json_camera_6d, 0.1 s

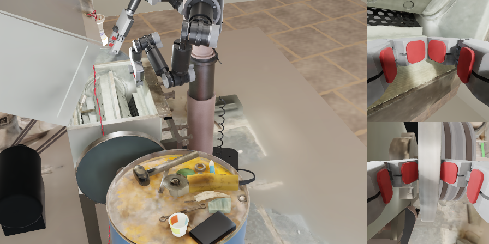R -429 -405 2662, -48 76 44, -24 -59 77, 16. L -257 -241 2521, -9 28 96, -25 -94 25, 0. Base. Head 24 60. Camera 1378, 0 -79 -61
{"right": {"position": [-0.429, -0.405, 2.662], "rotation": [-0.845, -0.264, -0.465, -0.238, -0.593, 0.769], "gripper": 0.016}, "left": {"position": [-0.257, -0.241, 2.521], "rotation": [-0.964, 0.214, -0.158, -0.249, -0.936, 0.247], "gripper": 0.000}, "base": [0.000, 0.000, 0.000], "head": [0.417, 1.047]}

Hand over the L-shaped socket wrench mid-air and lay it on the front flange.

{"right": {"position": [-0.424, -0.404, 2.664], "rotation": [-0.844, -0.259, -0.470, -0.246, -0.591, 0.768], "gripper": 0.014}, "left": {"position": [-0.257, -0.241, 2.521], "rotation": [-0.964, 0.214, -0.157, -0.248, -0.937, 0.247], "gripper": 0.000}, "base": [0.000, 0.000, 0.000], "head": [0.418, 1.046]}
